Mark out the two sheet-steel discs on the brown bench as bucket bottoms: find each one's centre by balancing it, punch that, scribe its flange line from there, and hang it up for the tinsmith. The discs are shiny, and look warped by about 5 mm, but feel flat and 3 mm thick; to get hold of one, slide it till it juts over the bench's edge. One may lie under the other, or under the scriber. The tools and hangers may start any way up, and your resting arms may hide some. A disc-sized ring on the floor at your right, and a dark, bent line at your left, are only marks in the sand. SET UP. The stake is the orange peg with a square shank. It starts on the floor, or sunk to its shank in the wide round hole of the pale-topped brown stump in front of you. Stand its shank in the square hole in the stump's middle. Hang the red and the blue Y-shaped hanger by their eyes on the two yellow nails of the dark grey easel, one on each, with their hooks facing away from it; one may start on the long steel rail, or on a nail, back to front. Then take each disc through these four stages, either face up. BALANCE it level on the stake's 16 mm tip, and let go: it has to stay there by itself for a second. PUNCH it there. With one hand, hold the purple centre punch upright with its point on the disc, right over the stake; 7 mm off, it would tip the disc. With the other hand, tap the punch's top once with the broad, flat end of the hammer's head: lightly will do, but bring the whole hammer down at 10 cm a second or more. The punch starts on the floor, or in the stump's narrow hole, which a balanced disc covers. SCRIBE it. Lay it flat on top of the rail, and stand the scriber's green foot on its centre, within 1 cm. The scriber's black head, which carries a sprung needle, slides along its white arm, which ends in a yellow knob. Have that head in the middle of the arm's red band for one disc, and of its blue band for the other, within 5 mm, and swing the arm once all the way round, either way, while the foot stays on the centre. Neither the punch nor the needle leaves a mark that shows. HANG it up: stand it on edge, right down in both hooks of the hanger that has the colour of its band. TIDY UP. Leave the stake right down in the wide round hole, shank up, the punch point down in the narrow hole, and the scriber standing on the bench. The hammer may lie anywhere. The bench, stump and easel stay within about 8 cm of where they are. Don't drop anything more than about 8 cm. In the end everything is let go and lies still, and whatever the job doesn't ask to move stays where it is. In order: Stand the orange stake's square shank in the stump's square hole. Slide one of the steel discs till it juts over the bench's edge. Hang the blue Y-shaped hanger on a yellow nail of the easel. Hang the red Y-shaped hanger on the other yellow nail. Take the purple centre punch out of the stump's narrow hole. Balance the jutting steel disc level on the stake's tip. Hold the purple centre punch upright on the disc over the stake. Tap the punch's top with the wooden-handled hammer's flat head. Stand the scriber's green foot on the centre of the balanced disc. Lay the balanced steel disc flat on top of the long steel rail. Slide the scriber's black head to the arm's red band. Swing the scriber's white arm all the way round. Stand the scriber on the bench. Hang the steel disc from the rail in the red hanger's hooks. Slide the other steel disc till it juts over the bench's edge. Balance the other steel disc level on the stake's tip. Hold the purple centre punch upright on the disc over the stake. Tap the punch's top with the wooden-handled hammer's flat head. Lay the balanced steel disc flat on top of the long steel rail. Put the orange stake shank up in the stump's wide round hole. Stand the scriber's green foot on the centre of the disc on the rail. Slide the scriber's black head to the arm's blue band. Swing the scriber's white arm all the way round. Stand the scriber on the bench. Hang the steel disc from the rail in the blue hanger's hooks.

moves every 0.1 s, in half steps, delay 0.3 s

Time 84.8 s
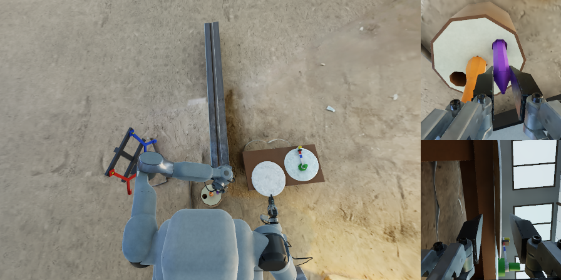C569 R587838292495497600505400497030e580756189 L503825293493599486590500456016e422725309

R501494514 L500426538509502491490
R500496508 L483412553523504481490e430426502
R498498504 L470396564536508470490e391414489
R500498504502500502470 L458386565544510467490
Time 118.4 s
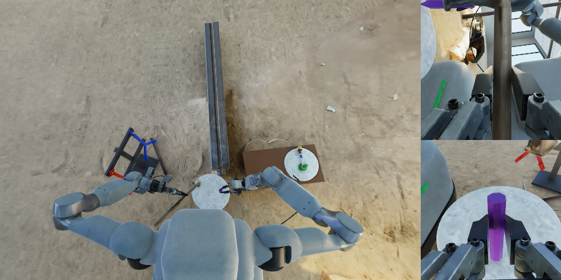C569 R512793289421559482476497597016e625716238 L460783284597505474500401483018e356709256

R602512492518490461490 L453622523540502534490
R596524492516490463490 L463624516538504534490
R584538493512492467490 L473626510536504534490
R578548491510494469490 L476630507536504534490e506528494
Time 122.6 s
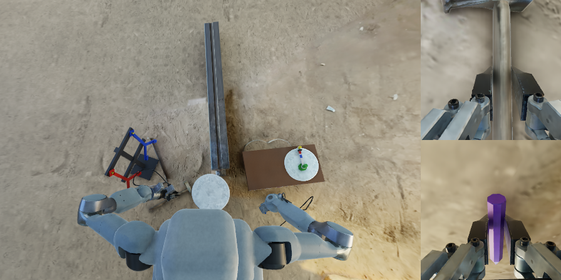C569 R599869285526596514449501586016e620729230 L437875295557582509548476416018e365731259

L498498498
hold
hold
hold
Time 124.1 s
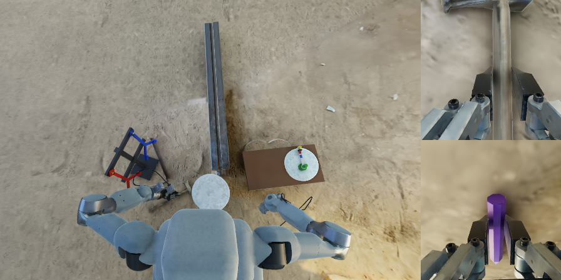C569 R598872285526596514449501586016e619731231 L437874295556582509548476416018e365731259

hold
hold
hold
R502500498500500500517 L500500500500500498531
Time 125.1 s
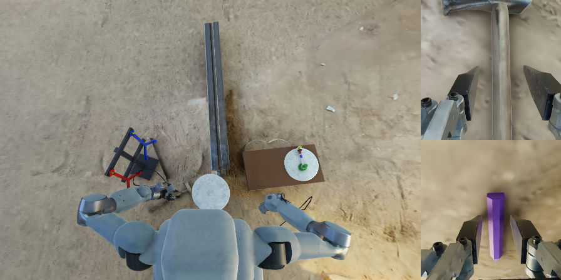C569 R598872286526596514449501586031e619731231 L437874295557582509548476416046e365731259

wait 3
R498488498 L494490496
R494476496 L486480497
R488446495 L472456494
R482426493 L464436496498498498500
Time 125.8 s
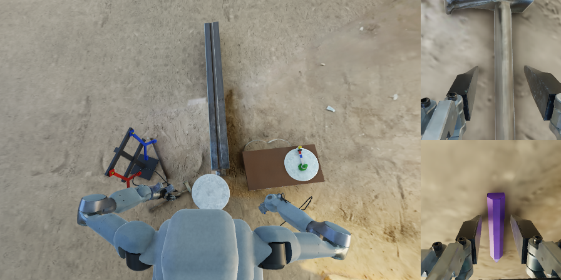C569 R598871286526596514449501586031e620730230 L437874295557581509548476416047e364729258

R495406508500502504500 L482428497487494489500
R505396522498506508500 L508428500479492479500
R529386542500506508516 L528432504472490472500
R535384554500506508516 L532438506468486470500
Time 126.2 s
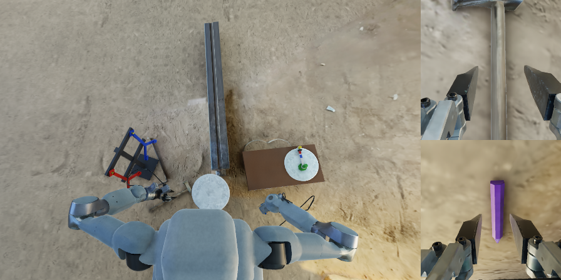C569 R597861284526596514450501587031e623722230 L431865293559581507549472417047e360724256

R542382558500508508512 L530442506466486470483
R542382558502508508500 L534442506466486470483
R544382555502506508500 L532444506466486470487
R544382555500506508500 L534444504466488470500e512526499
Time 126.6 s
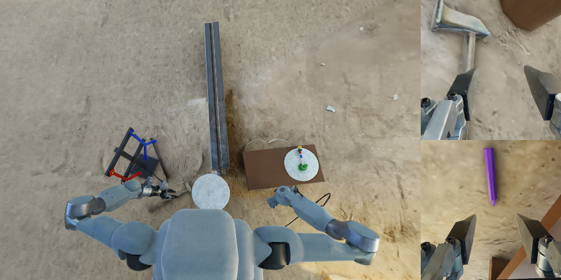C569 R604837292520598510456500590046e628701230 L439850291576564495545441433043e360722256

R548390559500508508500 L534444502466488470500e512528497
R552398561500510508500 L534444502466484468500
R562424564500512508500 L534446498466486468500
R567444572500512508500e500510504 L534446494464486470500
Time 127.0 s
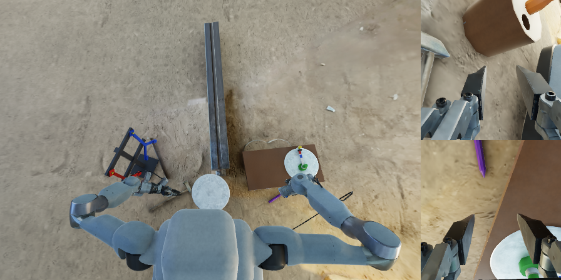C569 R612814301513599508461498592047e629685230 L447836292590543489534418455030e362726257

R575476576501514510500e503560512 L536446496464486470500
R579500577501516512500 L536446496466488470500
R579522581499518514500 L530458496472490474500
R581528585499518514500 L524464497477492479500
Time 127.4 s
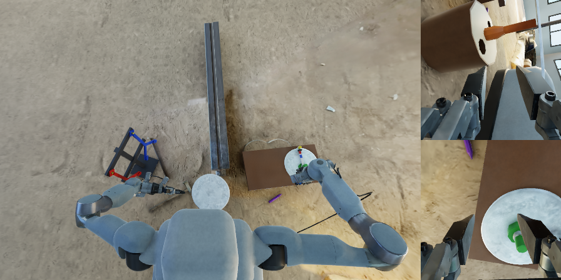C569 R624803314507600506468497595047e629688231 L455824291598518492516403481030e365731257

R569528574501516512500 L514478497483494487500
R560520560503514510500 L510486497490496493500
R541510540502510508500 L506492498496500496500
R528506524500508504500 L504496498
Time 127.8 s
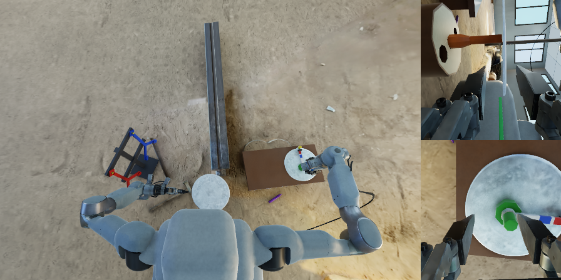C569 R636809326499600503476497597047e627708237 L460817291600503496503400497030e366734257

R515500511
R502498506
hold
hold
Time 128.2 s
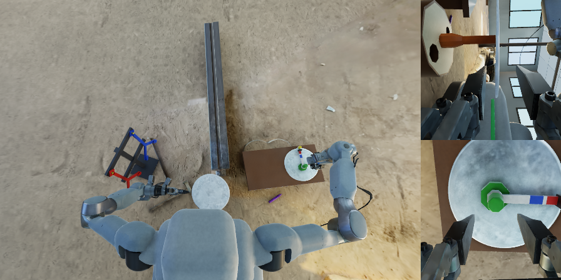C569 R644812333495600504482495598047e624718245 L461815291600500496500400500030e367735257

hold
R498508500500500500491
R496516500500500500491
R494538500500500498493
R492554500500500496500
R492558498e495510508
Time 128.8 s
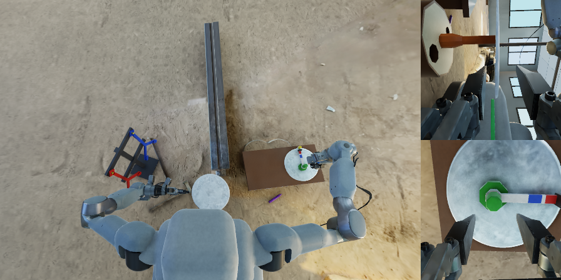C569 R643813334495600504482495598040e623719246 L461815291600500496500400500030e367735257

R494552498e495508510
R502538498
R500532500
R500520502
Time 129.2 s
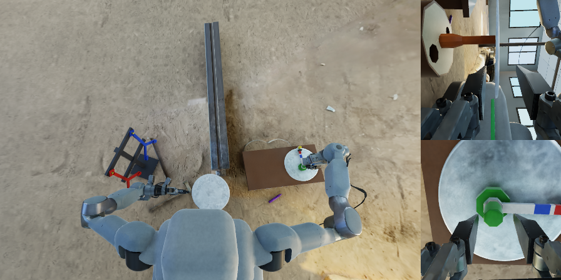C569 R642823334497600504482495598038e622722247 L461815291600500496500400500030e367735257

R500512502
R500504502502500498461
R502502502500500498461
R500500500500498500473
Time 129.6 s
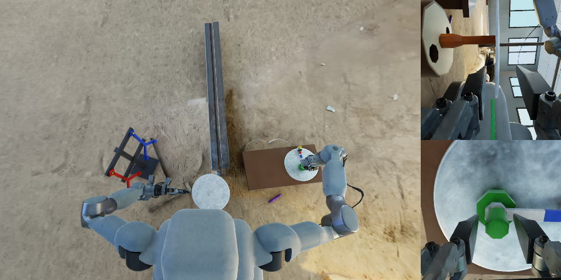C569 R642828334497600504482496598038e621724249 L461815291600500496500400500030e367735257

R500500500500498500479
R500500500500500500479
R500500500500500500479
hold
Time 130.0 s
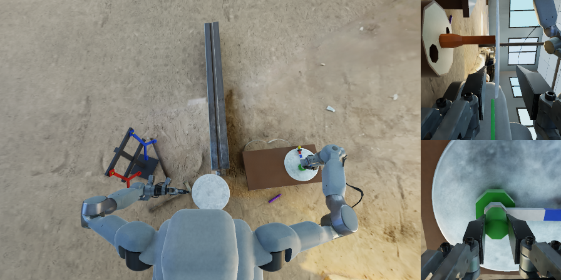C569 R642828334498600504482496598022e620724249 L461815291600500496500400500030e367735257

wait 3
L506500500
L512500499
L526500500
L538498500
L544496499
L544496497
L536496498
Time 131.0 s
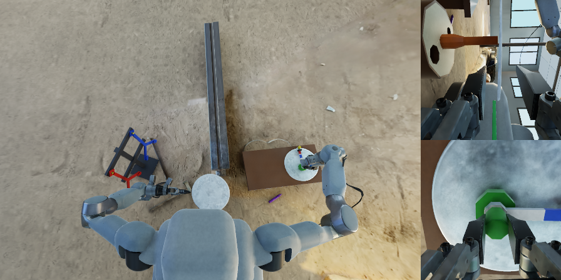C569 R642828334498600504482496598022e620724249 L465816291600501496501400500030e367736257

L530496496
L520498499
L514498497
L508500498498498500470
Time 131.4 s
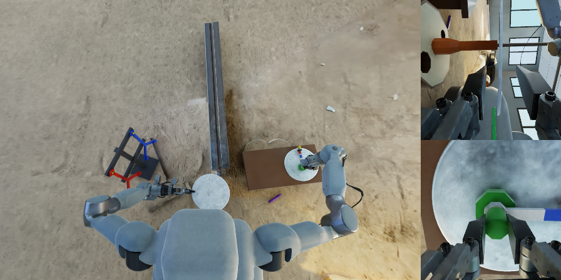C569 R642828334498600504482496598022e620724249 L472815291600501496501400500030e369737258

L504500498498498500470
L502498498500500500480
hold
hold
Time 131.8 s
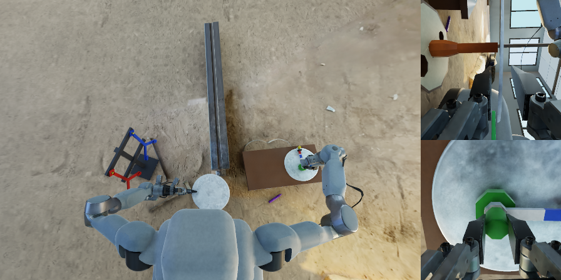C569 R642828334498600504482495598022e620724249 L474815291600501496501400500003e369737258

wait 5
L500486500
L500472500
L507452516500494498498
L518436535502490496498
L535456576502478494498
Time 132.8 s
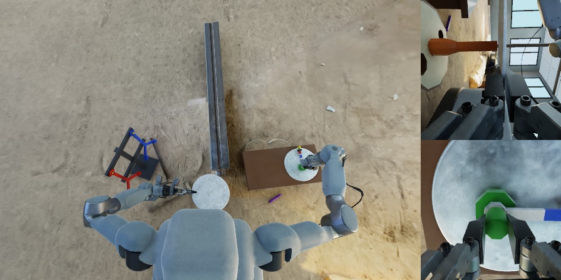C569 R642828334498600504482496598022e620724249 L473814290600502496502400501003e367736257

L549484611502468492498
L553518617503466492498
L549542609504466494498
L540572604502468498498
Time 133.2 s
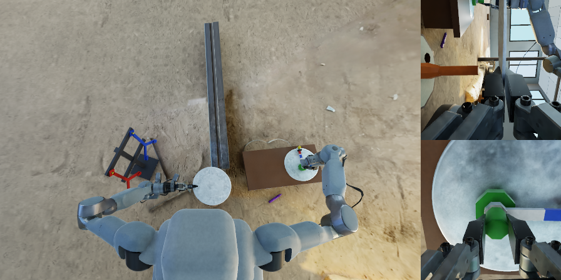C569 R642828334498600504482496598022e620724249 L477807302600501509500400500003e366734256

L536586600500470498498
L530592588500474498498e601586506
L523588577502476498498e608580503
L507572548500484498498
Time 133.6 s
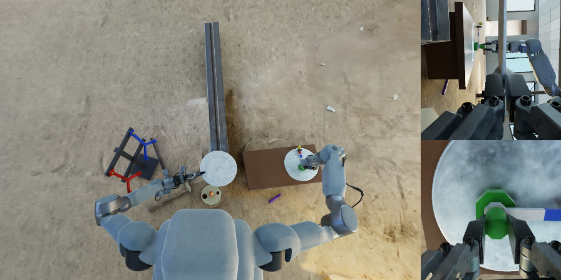C569 R642828334498600504482496598022e620724249 L487817324595496531497400498003e378747259

L497558522500492500498
L493538508
L498524502
L500508500
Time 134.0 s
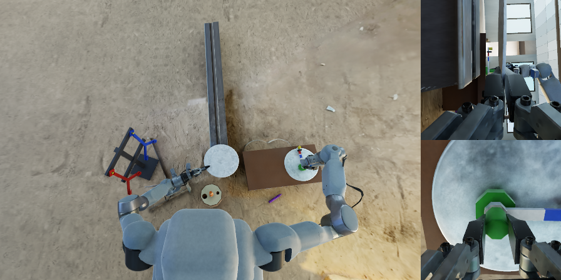C569 R642828334498600504482496598022e620724249 L491833336590495543495400497003e397761261

L502502500
hold
L504496498
L506496498
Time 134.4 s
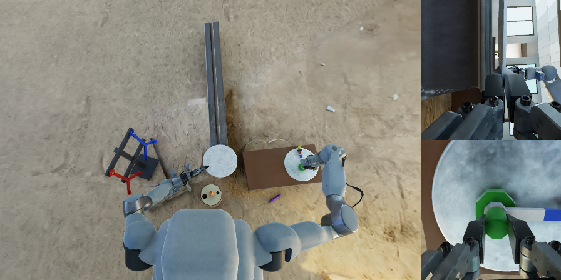C569 R642828334498600504482496598022e620724249 L490836336590496544497400497003e401763262

L504496498
L504496500
hold
hold
L502504500
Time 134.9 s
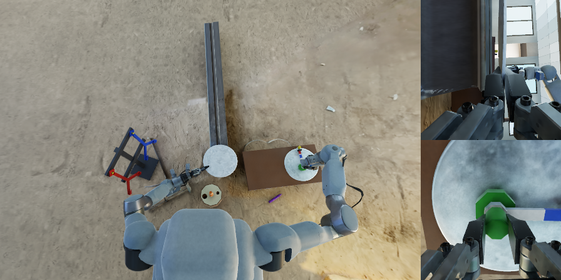C569 R642828334498600504482496598022e620724249 L491836336590495544496400497003e401763262

L502510500
L500514500
L496516502
L496516502
L498516502
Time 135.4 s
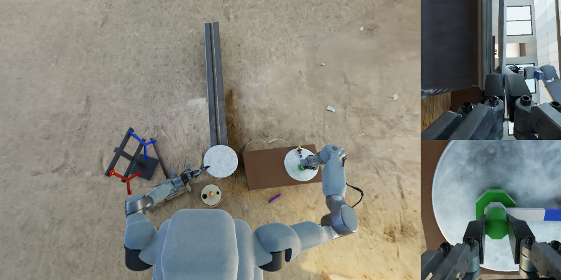C569 R642828334498600504482496598022e620724249 L492837336590494544495400497003e403764262

L498518502
L500500500500500500498
L500500500
hold
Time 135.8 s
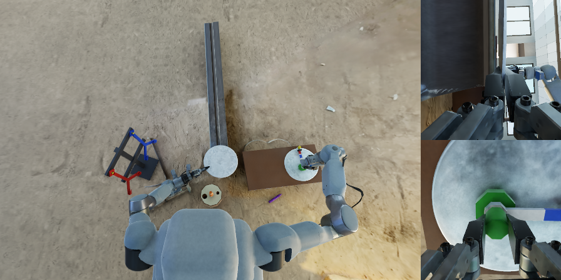C569 R642828334498600504482496598022e620724249 L492839336590493544494400497003e406765263

hold
hold
hold
R500486500 L498502500500500500540
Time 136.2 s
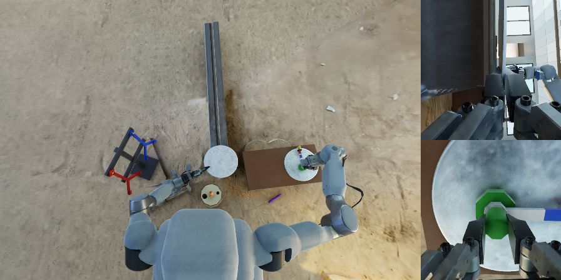C569 R642828334498600504482496598022e621724249 L492839336590493544494400497003e407765263

R500474500 L498502500500500500540
R490450501500496500490 L500502500500500500537
R480432503502494500490 L500502500500500500517
R433448510502478498490 L488502495500500500506
R393472513500466496490 L477502489
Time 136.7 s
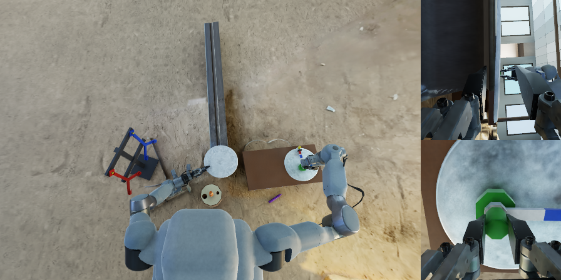C569 R642824333497600503481497598022e622722247 L492839336590493544494400497041e407765263

R359492515500458496490 L451502479
R357496513500456496490 L432502468
R355496513498454496490 L418482473
R355494515498454496490e486516535 L417462479
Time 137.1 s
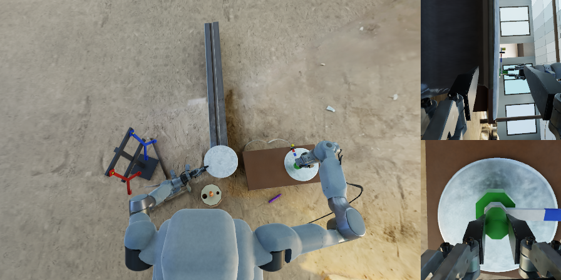C569 R625817335500600503462497593022e623720246 L488838335590492544493400496046e403764261

R355490519500456496490e485514541 L429448490e420466465
R359490517500456496490 L448448495e438470466
R357492515500456496490 L466458502
R357492515500456496490 L478474501
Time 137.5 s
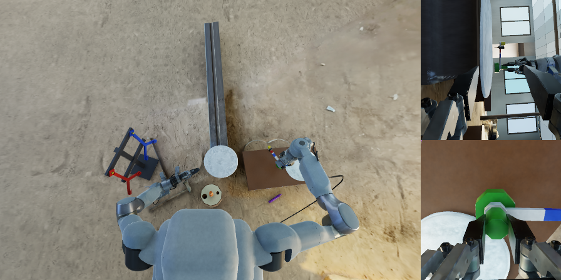C569 R600818336502600501439501579022e620723250 L472834331590494544495400497046e392759258

R357492517500456498490e460520569 L492490498
R357492517500456498490e457512577 L496498498
R363492517502456494490
R361492517500456494490
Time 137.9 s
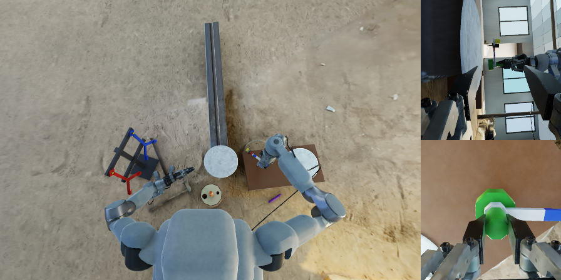C569 R572818338505600500418504557022e613730261 L466827331590493544494400496046e384755254

R359494515500456496490
R365492518500458496490
R369494516500458494490e422474597
R369494518500458494490e410472596
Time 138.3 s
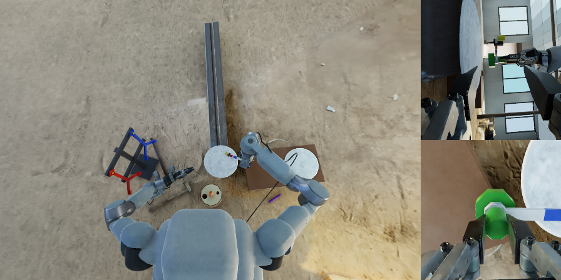C569 R543817340508600502404507529022e602733277 L466827330590493544494400496046e384755254

R389500519500464494490
R409508516500470494490
R453520511500484496490
R484526507e484472525
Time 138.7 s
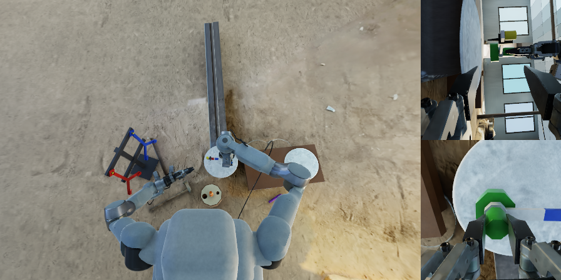C569 R513817343510599504401510496022e585730295 L466827330590493544494400497046e384755254

R504524506e499460522
R508512507
R504502508
R498498504e500488506
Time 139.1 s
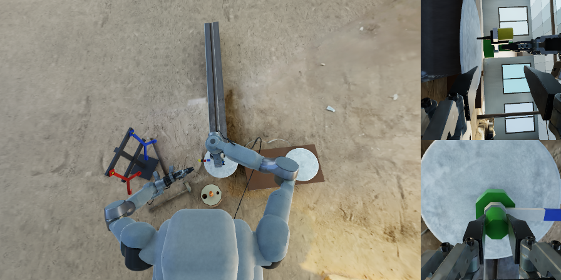C569 R507822343511599503401511489022e577729301 L466827330590493544494400497046e384755254

R498496504e500488506
R498494506
R498496506
R498496506
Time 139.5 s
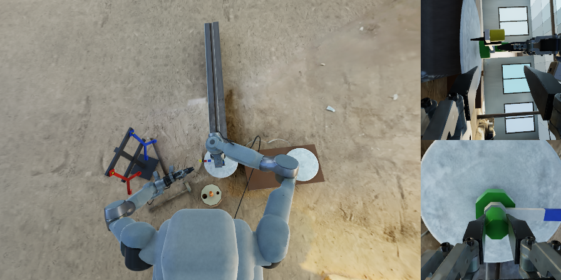C569 R507823343512599504401512489022e577726302 L466827330590493544494400497046e384755254

R498496504
R498496502
R500498502
hold
hold
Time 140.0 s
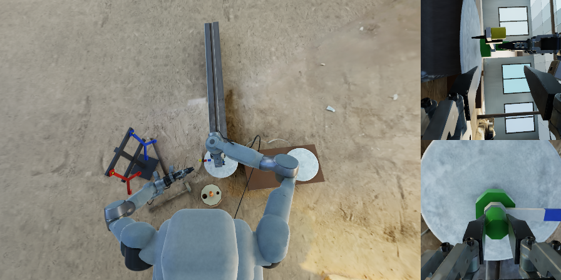C569 R507823344512599504401512489022e577725303 L466827330590493544494400497046e384755254

R502504498502500502490
R504508498504500502490
R506510496e509472509
R503512492502498502490e507462514
R512508497
R510508497502498500490
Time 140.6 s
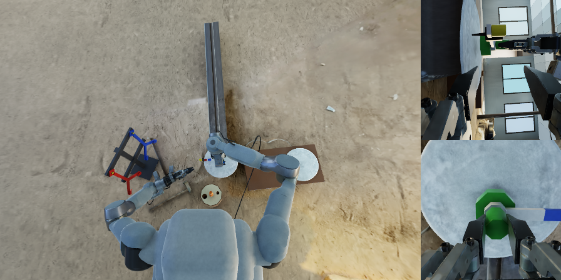C569 R507823344510599506401511490022e578725302 L466827330590493544494400497046e384755254

R504510496
R502512496e497478510
R502514496e495474512
R506512502
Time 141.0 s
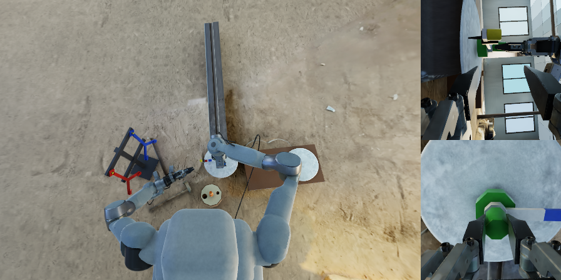C569 R508825344510599508401510489022e579720304 L466827330590493544494400497046e384755254

R504510504
R502512500
R500514498e494490506
R500500500
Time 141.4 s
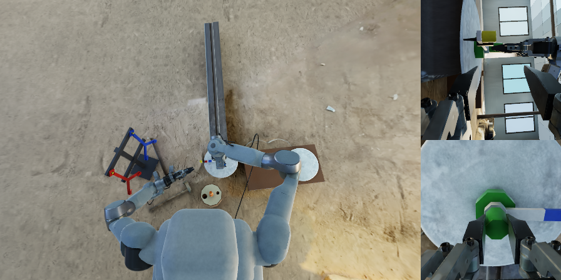C569 R508827344510599507401510489022e578717306 L466827330590493544494400497046e384755254

hold
hold
hold
hold
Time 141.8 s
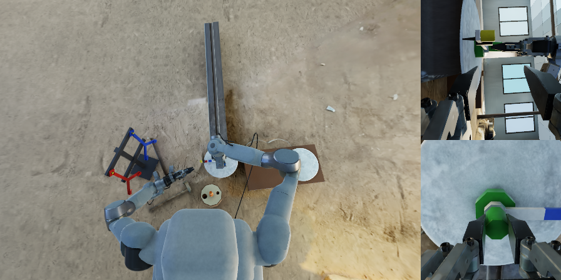C569 R508827344510599508401511489022e577716306 L466827330590493544494400497046e384755254

R500502498500500500524
R500502500500500500524
R500502500500500500521
R500502498500500500507
hold
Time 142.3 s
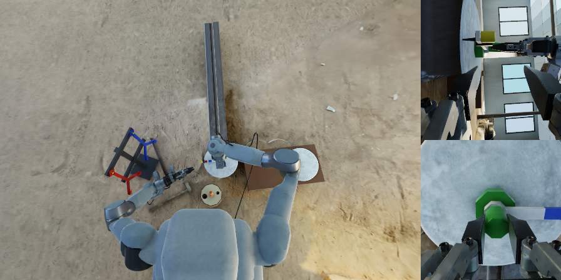C569 R508827344510599507401510489038e577716306 L466827330590493544494400497046e384755254

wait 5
R500488500
R500474500
R498446502500504500500
R496428502500506502500
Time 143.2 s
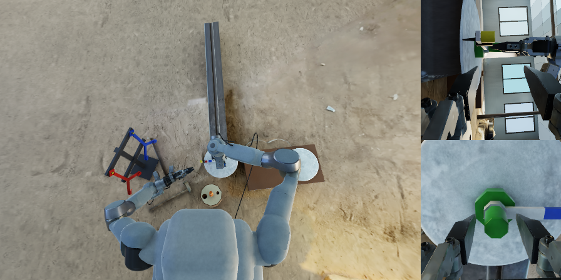C569 R508827344510599507401510489044e578715306 L466827330590493544494400497046e384755254

R490442505498522506500e510458507
R490468505495536510500e508470503
R490488507493544512500
R488496507493550512500
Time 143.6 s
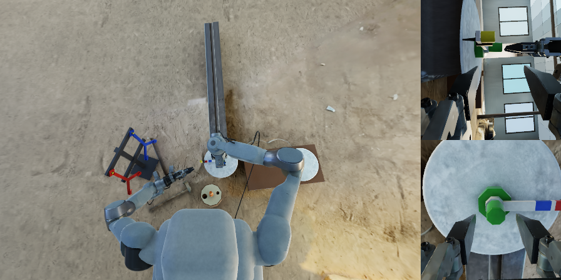C569 R507816342508600505400508497044e580712307 L466827330590493544494400497046e384755254

R480498503493552514500
R474500500491550515500
R468500500491550515500e502508498
R462500500491550515500e498508498
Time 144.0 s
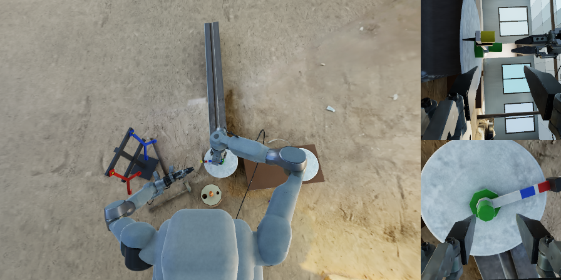C569 R504815343500600499403501525044e581710306 L466827330590493544494400497046e384755254

R466500502491550513500
R462500500491550513500
R462502500491550515500
R462502500491550515500
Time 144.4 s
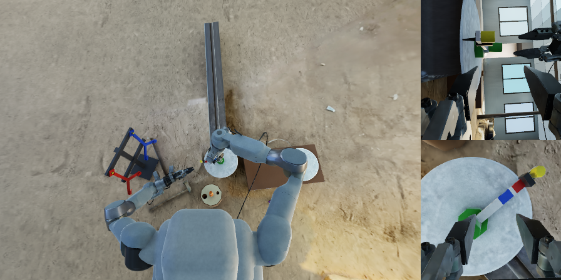C569 R497815342489599494419494558044e582713305 L466827330590493544494400497046e384755254

R470510500491550515500
R470514498491550515500
R480524495491548515500
R482530495491546515500
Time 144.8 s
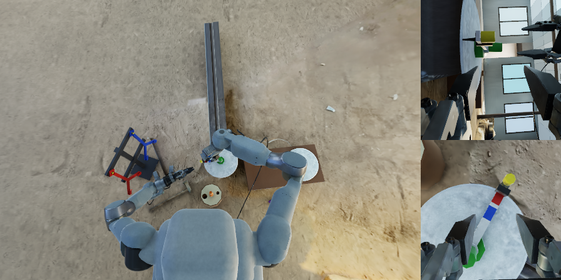C569 R489815342477597495446492584044e583719302 L466827330590493544494400497046e384755254

R490532495491540513500
R490526495493534510500
R494516496494522506500
R496510496496512504500
